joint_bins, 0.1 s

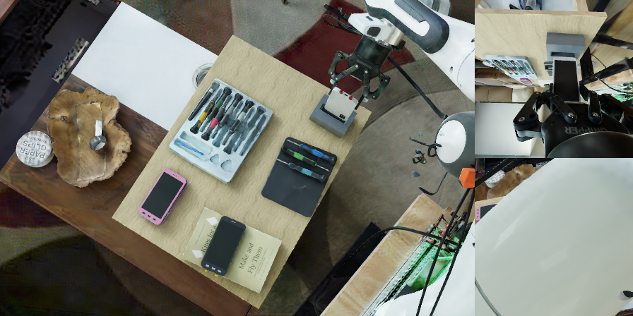R joints -64 57 24 -76 8 88 -148, 447 -320 375, -15 75 -64, -98 -19 0, 67. Camera 331 192 1643, 16 -17 -97, -74 -68 0

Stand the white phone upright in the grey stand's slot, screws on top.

126 129 131 128 125 129 129 76
